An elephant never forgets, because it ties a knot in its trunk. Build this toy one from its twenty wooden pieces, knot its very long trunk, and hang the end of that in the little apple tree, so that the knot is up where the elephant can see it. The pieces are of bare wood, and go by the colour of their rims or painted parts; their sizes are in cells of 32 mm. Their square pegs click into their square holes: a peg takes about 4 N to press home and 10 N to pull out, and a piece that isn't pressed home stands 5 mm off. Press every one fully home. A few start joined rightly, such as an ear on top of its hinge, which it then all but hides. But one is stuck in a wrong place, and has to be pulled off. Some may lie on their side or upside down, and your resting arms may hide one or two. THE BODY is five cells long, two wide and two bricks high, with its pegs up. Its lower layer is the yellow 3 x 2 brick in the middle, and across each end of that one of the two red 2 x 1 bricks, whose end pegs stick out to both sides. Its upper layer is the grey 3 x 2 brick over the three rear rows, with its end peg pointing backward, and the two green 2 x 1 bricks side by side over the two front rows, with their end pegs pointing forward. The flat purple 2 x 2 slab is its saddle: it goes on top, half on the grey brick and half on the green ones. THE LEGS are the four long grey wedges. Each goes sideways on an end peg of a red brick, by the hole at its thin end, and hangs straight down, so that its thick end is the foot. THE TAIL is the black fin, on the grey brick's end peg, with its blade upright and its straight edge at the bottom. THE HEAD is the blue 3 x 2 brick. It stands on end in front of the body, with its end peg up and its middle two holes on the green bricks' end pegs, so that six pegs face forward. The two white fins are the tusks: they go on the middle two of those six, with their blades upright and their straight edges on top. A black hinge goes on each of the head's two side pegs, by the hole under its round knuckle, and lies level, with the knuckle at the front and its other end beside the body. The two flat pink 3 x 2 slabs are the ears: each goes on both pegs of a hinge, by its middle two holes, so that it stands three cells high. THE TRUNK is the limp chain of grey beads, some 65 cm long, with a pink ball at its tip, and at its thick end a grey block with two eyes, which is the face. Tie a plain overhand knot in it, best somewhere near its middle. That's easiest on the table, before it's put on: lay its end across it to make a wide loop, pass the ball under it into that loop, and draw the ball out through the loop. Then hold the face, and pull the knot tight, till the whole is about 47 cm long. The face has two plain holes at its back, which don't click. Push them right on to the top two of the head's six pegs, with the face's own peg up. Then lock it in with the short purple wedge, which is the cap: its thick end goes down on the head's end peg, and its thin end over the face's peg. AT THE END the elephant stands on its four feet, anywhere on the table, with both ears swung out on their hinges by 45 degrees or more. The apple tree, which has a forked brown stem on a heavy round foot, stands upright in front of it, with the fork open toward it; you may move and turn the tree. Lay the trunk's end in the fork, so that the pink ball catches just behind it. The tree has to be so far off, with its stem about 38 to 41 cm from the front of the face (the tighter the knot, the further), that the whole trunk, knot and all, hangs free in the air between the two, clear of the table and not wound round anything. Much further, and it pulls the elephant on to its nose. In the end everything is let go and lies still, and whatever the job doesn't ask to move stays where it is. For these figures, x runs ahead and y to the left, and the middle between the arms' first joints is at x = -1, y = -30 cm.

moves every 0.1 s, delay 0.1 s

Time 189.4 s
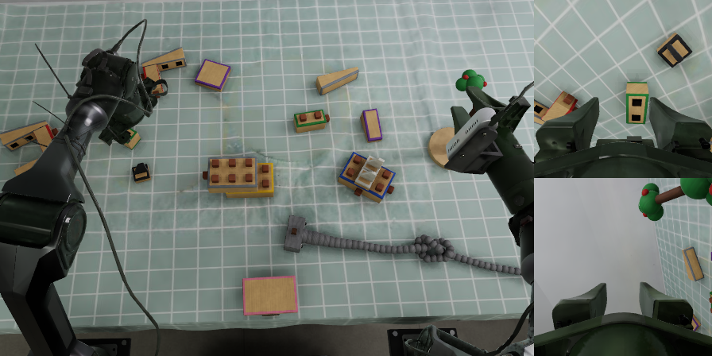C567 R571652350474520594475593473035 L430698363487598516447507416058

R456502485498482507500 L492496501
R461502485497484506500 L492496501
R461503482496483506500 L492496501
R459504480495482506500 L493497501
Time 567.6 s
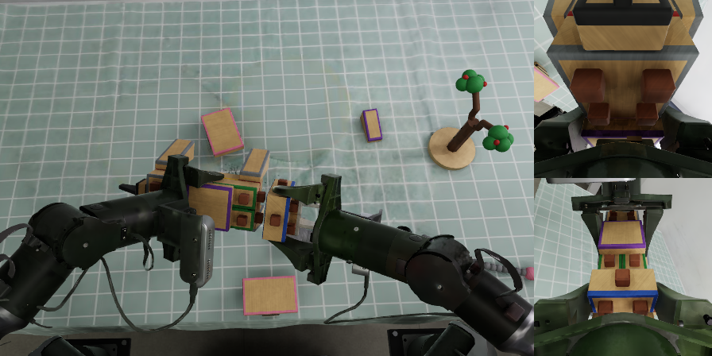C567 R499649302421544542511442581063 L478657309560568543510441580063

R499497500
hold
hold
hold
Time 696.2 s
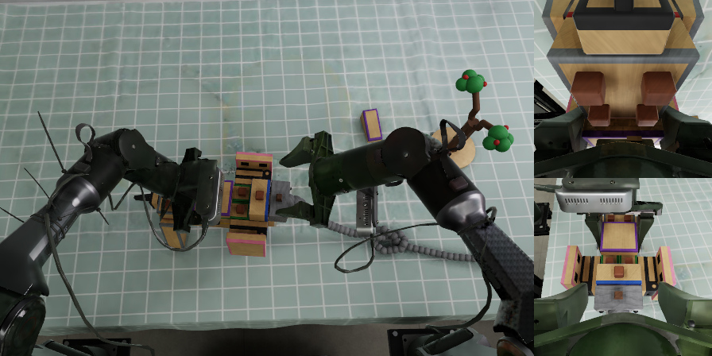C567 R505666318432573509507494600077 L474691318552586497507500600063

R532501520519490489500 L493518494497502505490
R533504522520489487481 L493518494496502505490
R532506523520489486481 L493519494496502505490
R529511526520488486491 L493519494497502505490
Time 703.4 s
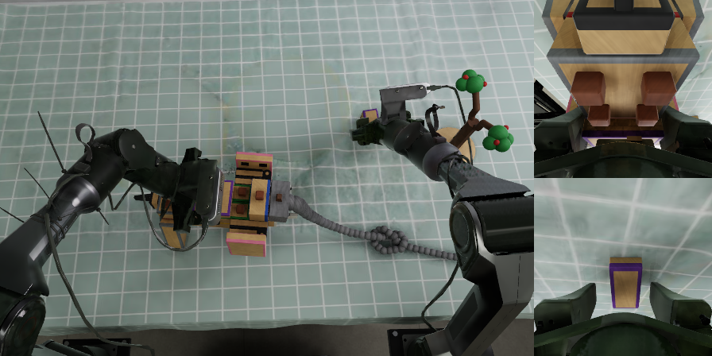C567 R553710372490577563402501483059 L474691318552586497507500600063

R497504504 L493518494497502505490
R497503504 L493518494497502505490
R497501504 L493519495496502505490
R496500504 L492519495496502505490
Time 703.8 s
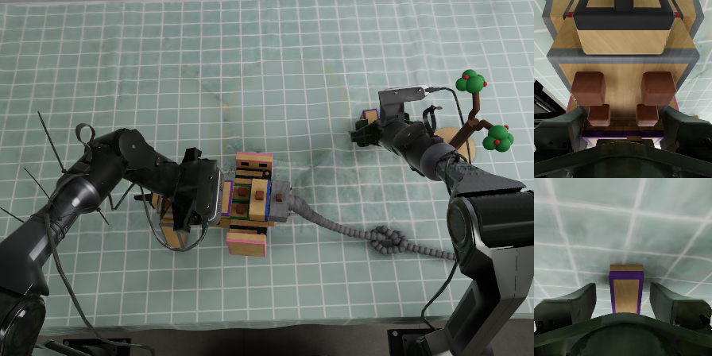C567 R553712372490577563402501483059 L474691318552586497507500600063

R497498504 L493518495497502505490
R496497503 L493518494497502505490
R496496503 L493519494496502505490
R497497503 L493518495496502505490
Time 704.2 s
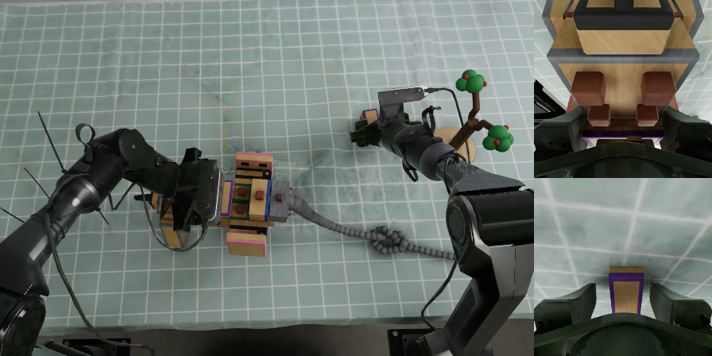C567 R553713373490577563402501483059 L474691318552586497507500600063

R497497503 L493518494497502505490
R496497502 L493519494496502505490
R497497502 L493519494496502505490
R497497502 L493518494497502505490
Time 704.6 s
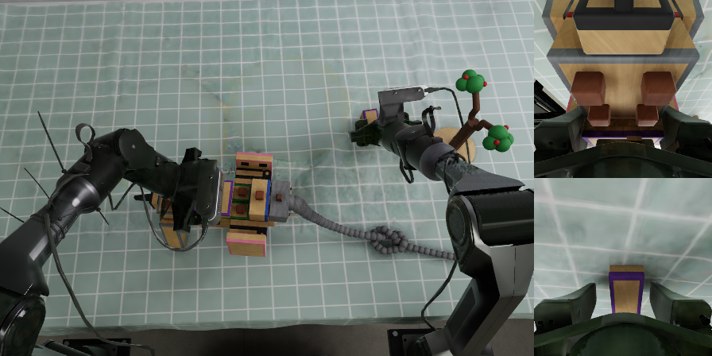C567 R553713373490577563402501483059 L474691318552586497507500600063

R497497502 L493518494496502505490
R497497502 L493519494496502505490
R497498502 L493518495497502505490
R497498502 L493518494497502505490
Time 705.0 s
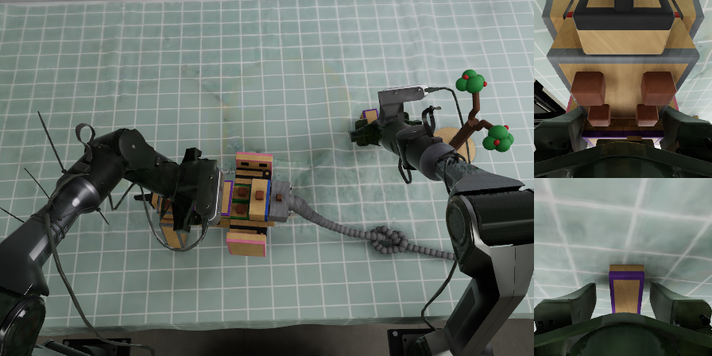C567 R553712373490577563402501482059 L474691318552586497507500600063

R497498502 L493519494496502505490
R497497502 L492519495496502505490
R497497502 L492518495497502505490
R497498502 L493518494497502505490
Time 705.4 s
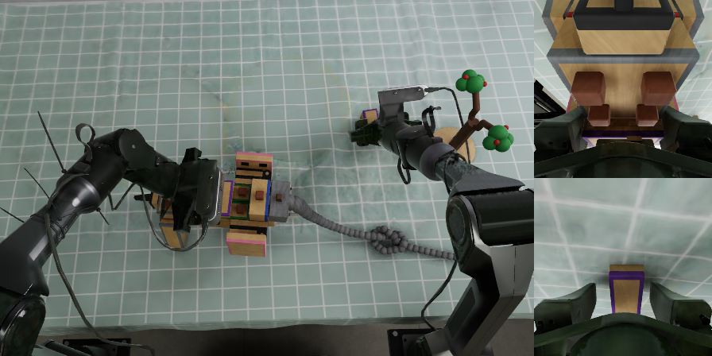C567 R553712373490577563402501482059 L474691318552586497507500600063

R497497502 L493519494496502505490
R497497502 L493519494496502505490
R497497502 L493518494497502505490
R497497502 L493518494497502505490
R497497502 L493519494496502505490
R497497502 L493519494496502505490
R497497502 L493518494497502505490
R497497502 L493518494497502505490
R497498502 L493519495496502505490
R497497502 L492519495496502505490
R497497502 L492518495497502505490
R497497502 L493518494497502505490
R497497502 L493519494496502505490
R497497502 L493519494496502505490
R497497502 L493518494497502505490
R497497502 L493519494497502505490
R497497502 L493518494496502505490
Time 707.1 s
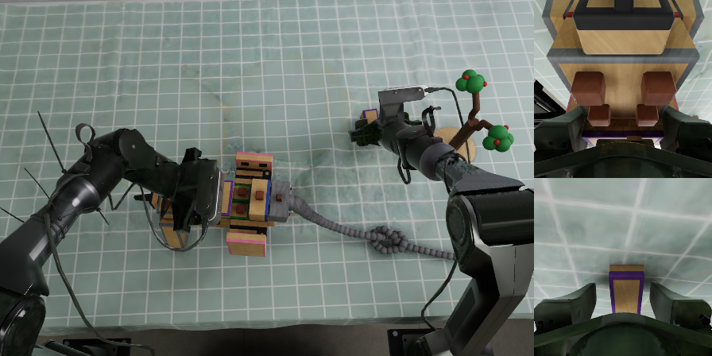C567 R553712373490577563401501483059 L474691318552586497507500600063

R497497502 L493518495496502505490
R497497502 L493518495497502505490
R497497502501500501460 L493519494497502505490
R497497502501499501460 L493519494496502505490
R497497502501499501460 L493518495496502505490
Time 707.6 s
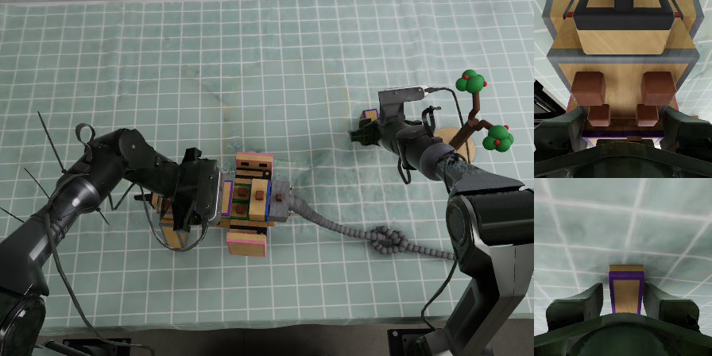C567 R553712373490577563401501483037 L474691318552586497507500600063

R497498502501499501470 L492518495497502505490
R497498502501499501470 L493518494497502505490
R497498501500500501470 L493519494496502505490
R497494502501500501490 L493519494496502505490
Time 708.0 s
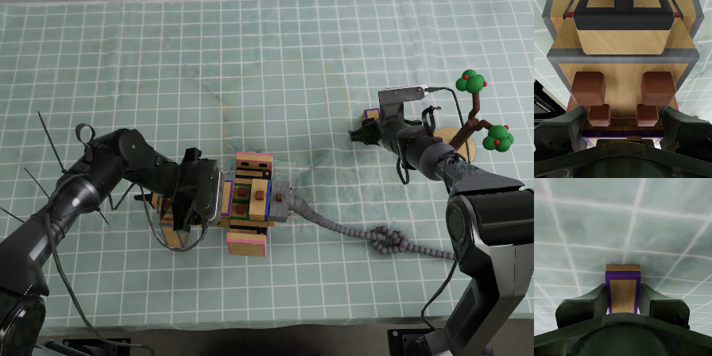C567 R553712373490576564401501483031 L474691318552586497507500600063

R496491502 L493518494497502505490
R495479503504499502490 L493519494497502505490
R493467503507499502490 L493518495496502505490
R482455503508494503490 L492518495496502505490
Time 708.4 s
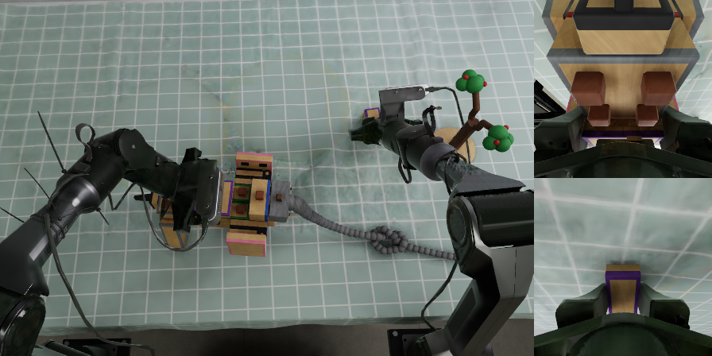C567 R553710374490575565401500484031 L474691318552586497507500600063

R472451501508490504490 L493518494497502505490
R457453496505484505490 L493519494497502505490
R445454494503479506490 L493519494496502505490
R441456488502476505490 L493518495496502505490
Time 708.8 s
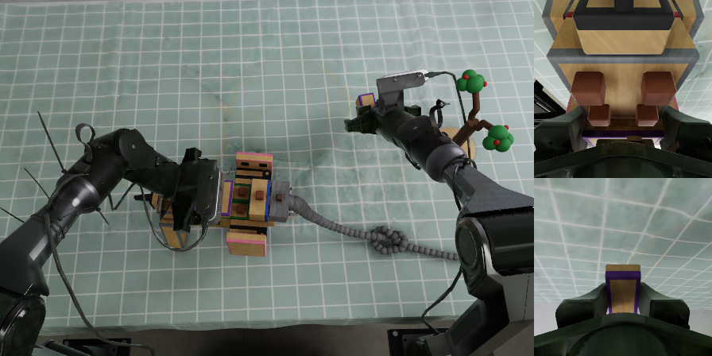C567 R545697374480570568404498473031 L474691318552586497507500600063

R441457484501475504490 L493518494497502505490
R444456478501476502490 L493519494496502505490
R446456473501476501490 L493519494496502505490
R451457467500475500490 L493518495497502505490
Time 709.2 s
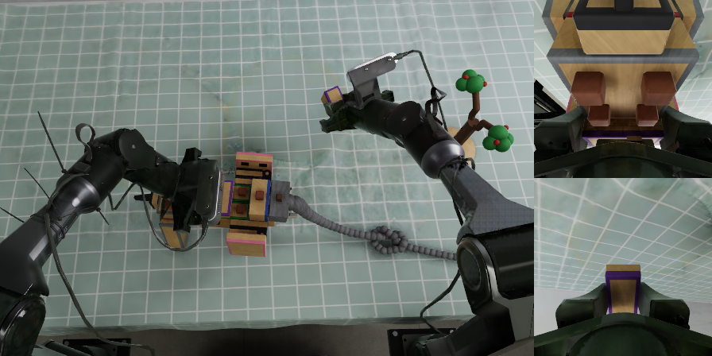C567 R526685368459569560415495448031 L474691318552586497507500600063

R454458463499475499490 L493518494497502505490
R459459458499476497490 L493519494496502505490
R463459455499476496490 L492519495496502505490
R472465455499478495490 L492518495497502505490
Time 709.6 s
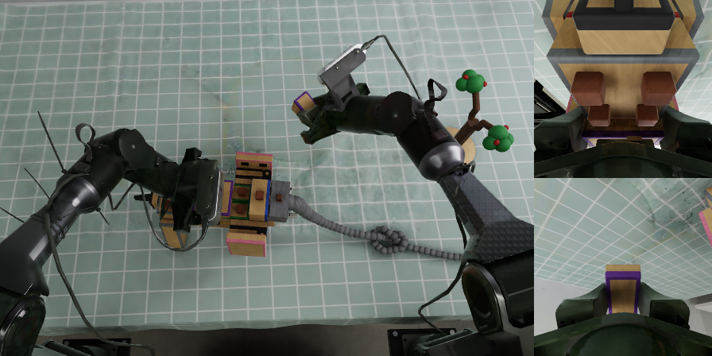C567 R511672354446572544434496425031 L474691318552586497507500600063

R478470456498481494490 L493518494497502505490
R484475462499484494490 L493519494496502505490
R485483461499484494490 L493519494496502505490
R485489458499483494490 L493518494497502505490
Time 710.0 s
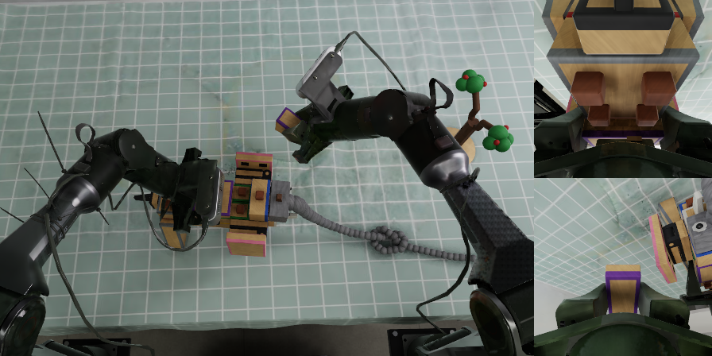C567 R506665342444576531450498413031 L474691318552586497507500600063

R487492465499485495490 L493519494497502505490
R488497464500484495490 L493519494496502505490
R489500464500483496490 L493518495496502505490
R491500466500484496490 L493519494496502505490
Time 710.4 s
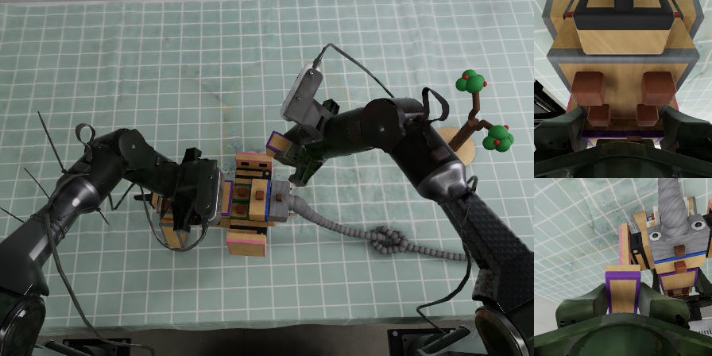C567 R502664332444580522463499407031 L474691318552586497507500600063

R493504468500486496490 L493518494497502505490
R495506473500488497490 L493518494497502505490
R496506477500490498490 L493519495496502505490
R497504481500492498490 L493519495496502505490
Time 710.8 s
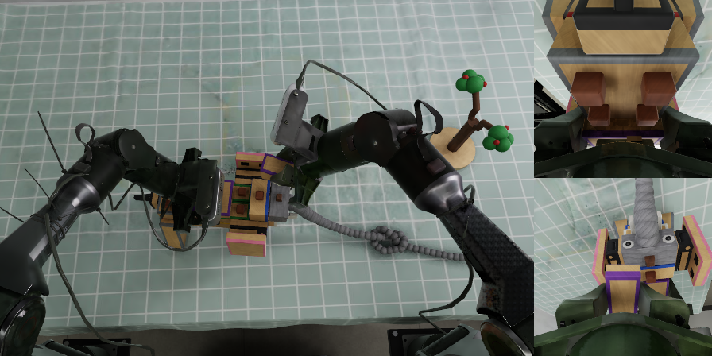C567 R500666324445582514476501403031 L474691318552586497507500600063

R497504485500494499490 L492518494497502505490
R498505489500495500490 L493518494497502505490
R499506491500496500490 L493519494496502505490
R498506493500497501490 L493518494496502505490
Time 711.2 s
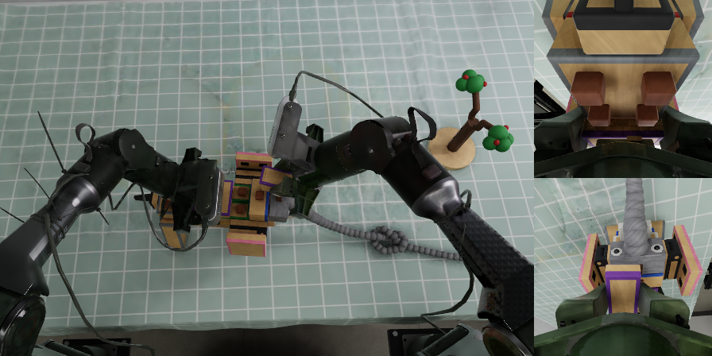C567 R500669320446584510482500402031 L474691318552586497507500600063

R497505495 L493518495497502505490
R497506495 L493519494497502505490
R497506495 L493519494496502505490
R498505495 L492518495496502505490
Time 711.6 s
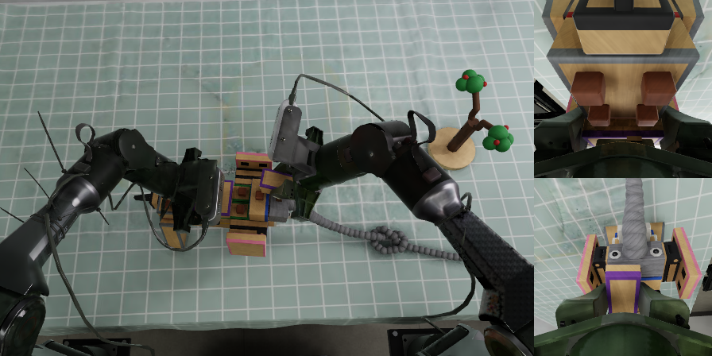C567 R500669320445583511482502402031 L474691318552586497507500600063

R498505495 L492518495497502505490
R499505495 L493518494497502505490
R499505495 L493518494497502505490
R499505495 L493519494496502505490
R499505495 L493519494496502505490
R499505495 L493518494497502505490
R499505495 L493518494497502505490
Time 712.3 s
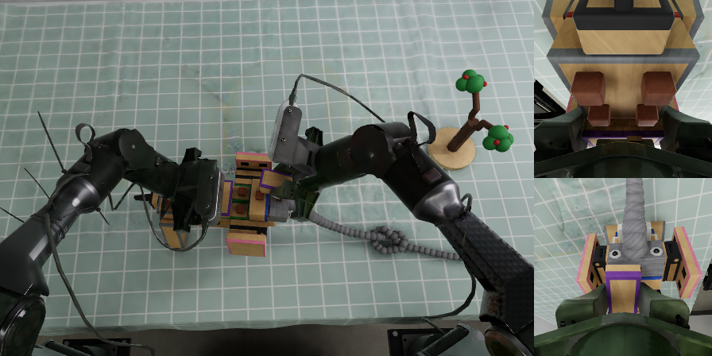C567 R500669320444582512482502402031 L474691318552586497507500600063

R499505495 L493519494496502505490
R499505495 L492519495496502505490
R499505496 L493518495497502505490
R499505496 L493518494497502505490
R499505495 L493518494496502505490
R499505495 L493519494496502505490
R499505496 L493519494497502505490
R499505496 L493518494497502505490
R499505495 L493518494496502505490
R500505495 L492519495496502505490
R499505496 L492519495497502505490
R499505496 L493518494497502505490
R499505495 L493518494496502505490
R499505495 L493519494496502505490
R499505496 L493519494497502505490
R499505496 L493518494497502505490
R497504494498497500490 L493518494496502505490
R496504493498496501490 L493519495496502505490
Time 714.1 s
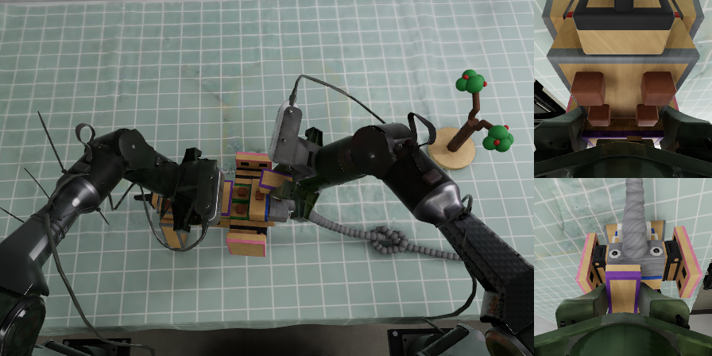C567 R500669320444582512482502402031 L474691318552586497507500600063

R493504491498495503490 L493519494496502505490
R491504490498494504490 L493518494497502505490
R493504492498495503490 L493518494497502505490
R493503492498495503490 L493519495496502505490
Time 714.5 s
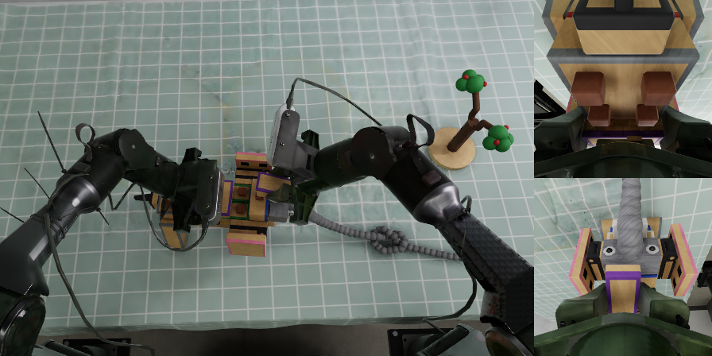C567 R498670318441580509486501401031 L474691318552586497507500600063

R493502492498495504490 L492519495496502505490
R492502492498495504490 L492518494497502505490
R492501493498495504490 L493518494497502505490
R494501495498497503490 L493519494496502505490
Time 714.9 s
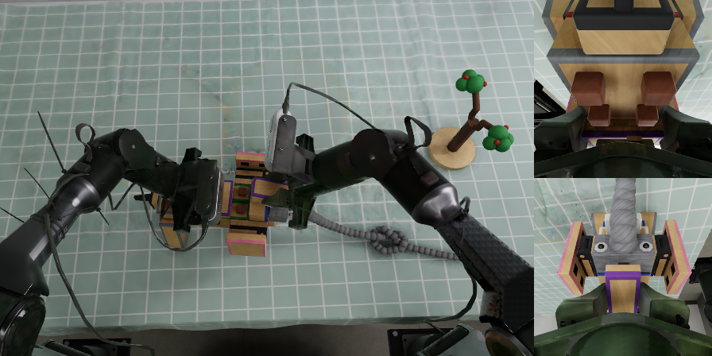C567 R496670316437578506491500400031 L474691318552586497507500600063

R496501497498498502490 L493519494496502505490
R498501497 L493518494497502505490
R499501498 L493519494497502505490
R499501498 L493519494496502505490
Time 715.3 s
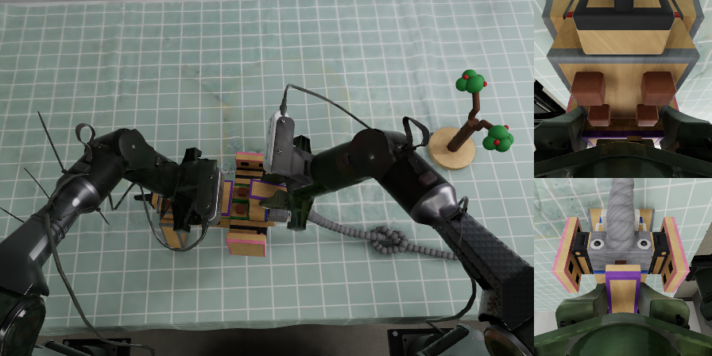C567 R495670316436576504493500400031 L474691318552586497507500600063

R499501498 L493518494496502505490
R499501498 L493518495497502505490
R499501497 L493518494497502505490
R499501498 L493518494496502505490
L492519495496502505490
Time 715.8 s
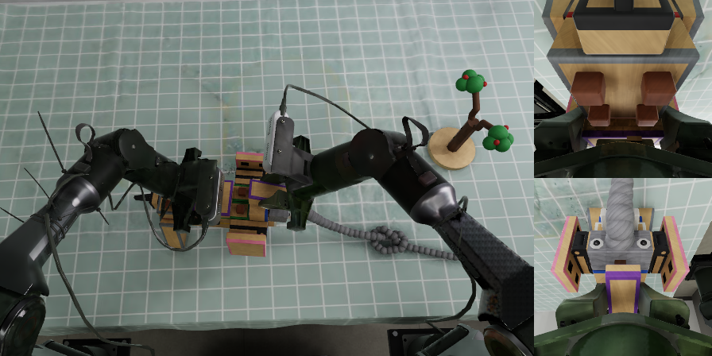C567 R495670316435576504493500400031 L474691318552586497507500600063

L492519495497502505490
R501500500500500500490 L493518494497502505490
R502499500501500500490 L493518494496502505490
R503498501 L493519494496502505490
R503498501501501500490 L493518494497502505490
R503499500 L493518494497502505490
R503500501 L493519494496502505490
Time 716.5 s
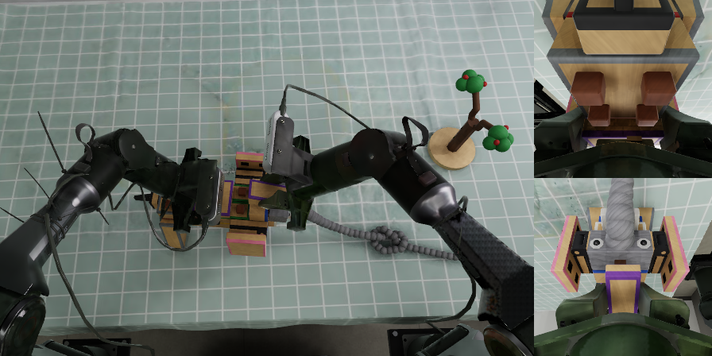C567 R495670316435576504493500400031 L474691318552586497507500600063

R503503500 L493519495496502505490
R503506500 L493518495497502505490
R503507499500500499490 L493518494497502505490
R504509499500500498490 L493518494496502505490
R504509499 L493518495496502505490
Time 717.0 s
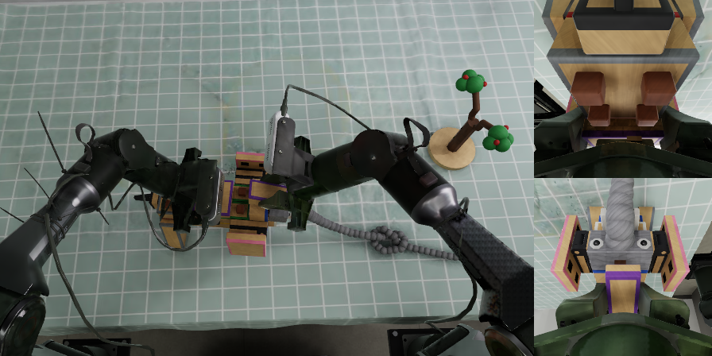C567 R495670316434575505493500400031 L474691318552586497507500600063

R504508499 L493518495497502505490
R504508499 L493518494497502505490
R504508499 L493518494496502505490
R504508499 L493519495496502505490
R504508499 L492518495497502505490
R504508499 L493518494497502505490
R504509499499500497490 L493519494496502505490
R504506499 L493519494496502505490
R503504499 L493518495497502505490
R503500499500501498490 L493518494497502505490
R502495501 L493518494496502505490
R503496502 L493519495496502505490
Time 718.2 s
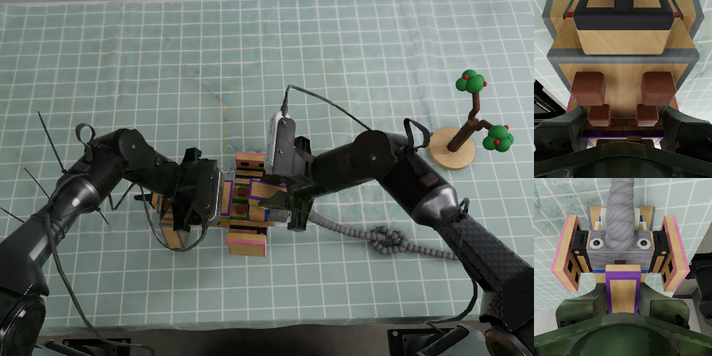C567 R495670316434575505493500400031 L474691318552586497507500600063

R503496502 L493519495497502505490
R502496501 L493518494497502505490
R502496501 L493518494496502505490
R502496501 L492519495496502505490
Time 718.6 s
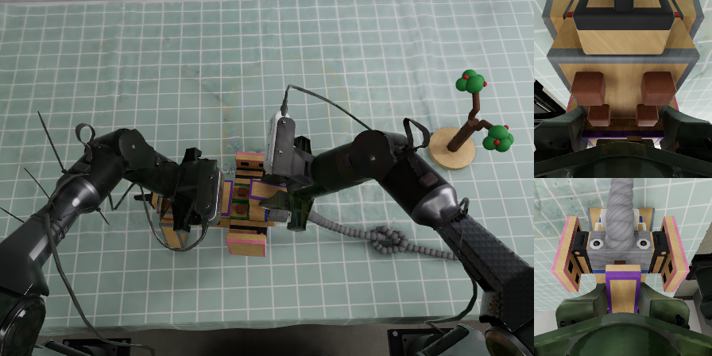C567 R495670316435576505493500400031 L474691318552586497507500600063

R502496501 L492518495497502505490
R502496501 L493518494497502505490
R501497501 L493519494496502505490
R501497501 L493519494496502505490
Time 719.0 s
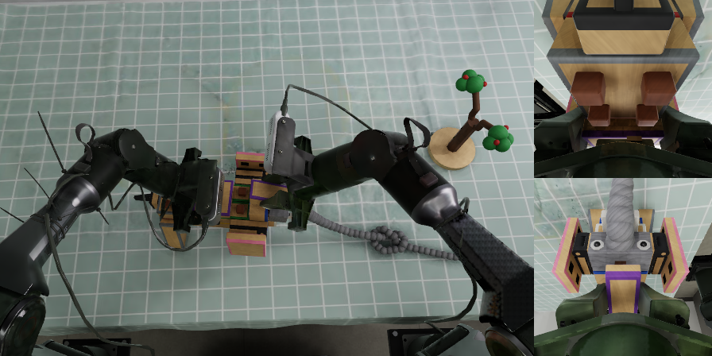C567 R496670316436577505493500400031 L474691318552586497507500600063

R500497501 L493518494497502505490
R500497501 L493518494497502505490
R500497501 L493519494496502505490
R500497501 L493518495496502505490
R500497501 L493519494497502505490
R500497501 L493519494497502505490
R500497501 L493518494496502505490
R500497501 L492518495496502505490
R499497501 L492518495497502505490
R499497501 L493518494497502505490
R500498500 L493519494496502505490
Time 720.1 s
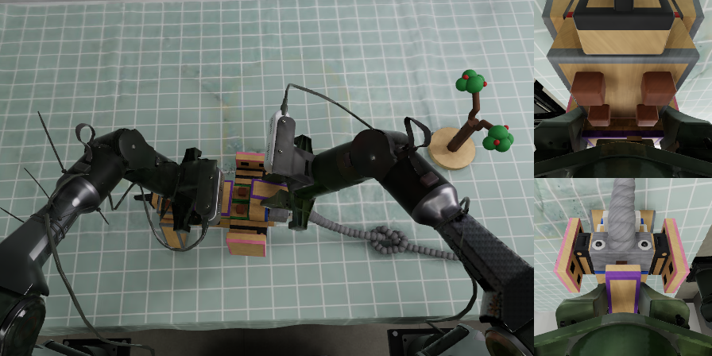C567 R496670316436577505493501400031 L474691318552586497507500600063

L493519494496502505490
L493518494497502505490
L493518494497502505490
L493519494496502505490
L493519494496502505490
L493518495497502505490
L493518494497502505490
L493519494496502505490
L493519495496502505490
L492518495497502505490
L493518494497502505490
L493519494496502505490
L493519494496502505490
L493519494497502505490
L493518494497502505490
L493518495496502505490
R498500501499500501490 L492519495496502505490
R497501502 L493518494497502505490
R497501502 L493518494497502505490
R498501503 L493519494496502505490
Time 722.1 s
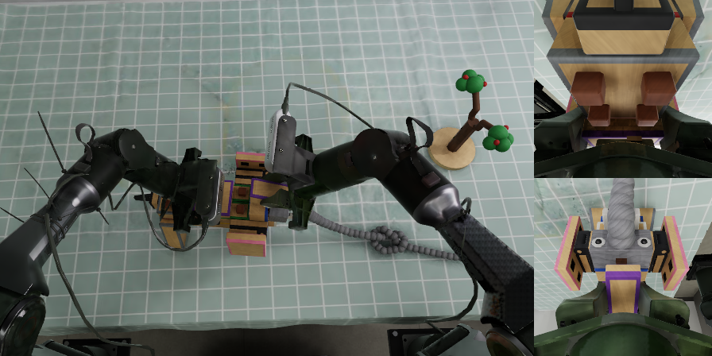C567 R496669316436576505492501400031 L474691318552586497507500600063

R498502503 L492519495496502505490
R498503503 L493519494497502505490
R498505503 L493518494497502505490
R498508502 L493518494496502505490
R499511502 L493519495496502505490
R500512502498499499490 L493518494497502505490
R500510503 L493518494497502505490
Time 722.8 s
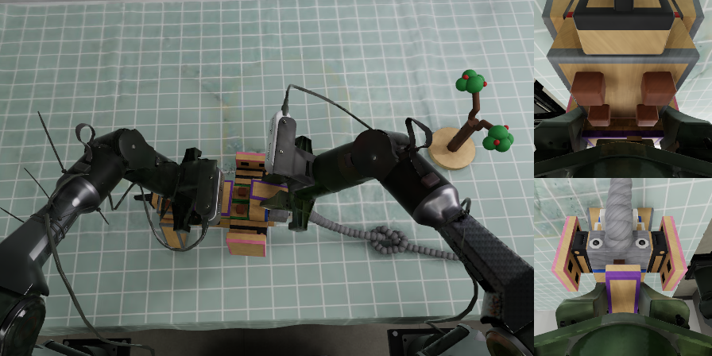C567 R496670315435576504493499400031 L474691318552586497507500600063

R500508503 L493519494496502505490
R500508503 L492519495496502505490
R500508503 L493518495497502505490
R500508502 L493518494497502505490
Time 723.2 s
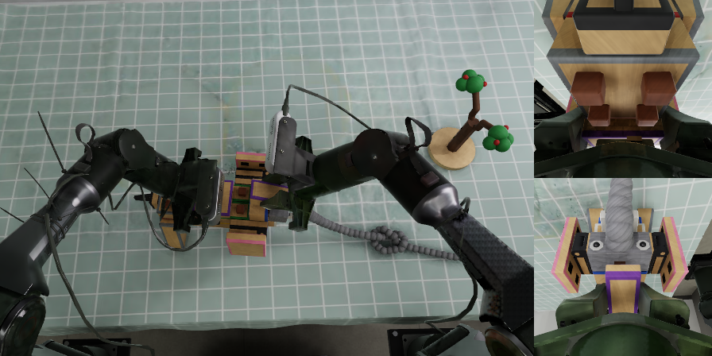C567 R496670315435576504493499400031 L474691318552586497507500600063

R500508502 L493519494496502505490
R500508502 L493518494496502505490
R500508502 L493518494497502505490
R500508502 L493519494497502505490
R500507502 L493519495496502505490
R499507505500500499490 L492518495496502505490
R499507507501501499490 L493518495497502505490
R499507508 L493518494497502505490
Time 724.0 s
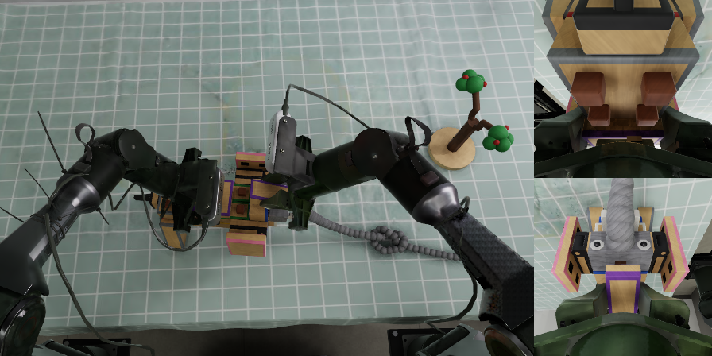C567 R495670316434575504493499400031 L474691318552586497507500600063

R499507509 L493518494496502505490
R500506508501501498490 L493519495496502505490
R499502508503502499490 L493518494497502505490
R499502508503502499490 L493518494497502505490
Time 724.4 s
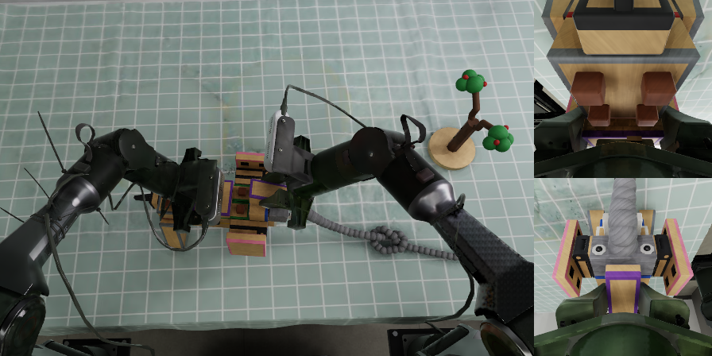C567 R495672316435576503493498400031 L474691318552586497507500600063

R499502508502502499490 L493519494496502505490
R500501508502502499490 L493519495496502505490
R499501508503502499490 L493518495497502505490
R499501508503502499490 L493518494497502505490
R499501508503502499490 L493518494496502505490
R500501508503502499490 L492519495496502505490
R500501509503502499490 L492519495497502505490
R499502508503502499490 L493518494497502505490
R499502508503502499490 L493518494496502505490
R501507505501501499490 L492520494496503506490
R503513501499500498490 L491522493496503506490
R505520499498499496490 L490524492495503507490
R508527496496498494490 L488527491495503508490
R510530495495497493490 L487529491494503509490
R512533494495497491490 L486531490494504509490
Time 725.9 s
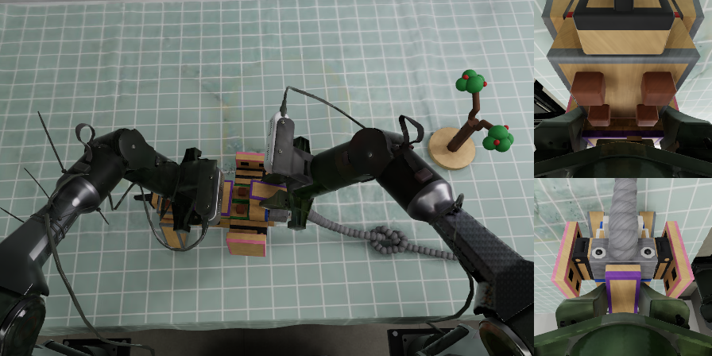C567 R495673316435576503494499400031 L474691318552586497507500600063

R513536493494497490490 L485532490494503509490
R513533493495497491490 L485532490494503509490
R514534493495497490490 L484533489493504510490
R515536492494496489490 L484534489493504510490
R516539491494496488490 L483535488493504511490
R517540491494496488490 L483536488493504511490
R518542491494496487490 L482537487493504511490
R519544489493495487490 L481538488492504511490
R519544489493495487490 L481538488492504511490
R519544489493495487490 L482537487493504511490
R518543490493495487490 L482536487493505511490
R518543490493496487490 L482536487493505511490
R519543490493496487490 L482537487493504511490
R519544490493496487490 L482536487493504511490
R518544490493496487490 L482537487493504511490
R518543490493496487490 L481537487493504511490
R513532493495497491490 L481537487493504511490
R508521496497498494490 L482537488493504511490
R504512498498499497490 L482537488493504511490
R500504499499499500490 L482537488493504511490
R499502499499500501490 L482537487492504511490
R497498500500500502490 L482537487492504511490
R496494501500501503490 L482537487493504511490
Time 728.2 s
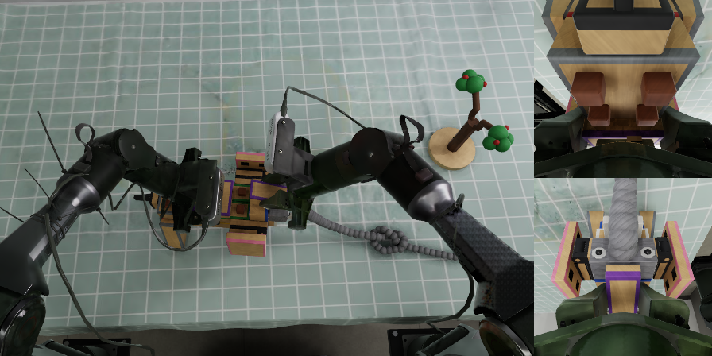C567 R495673316435576503494498400031 L474691318552586497507500600063

R495490501501501504490 L482537487493504511490
R495491501501501504490 L482537487493504511490
R495491501501501503490 L482537487493504511490
R495491501501501503490 L482537487493504511490
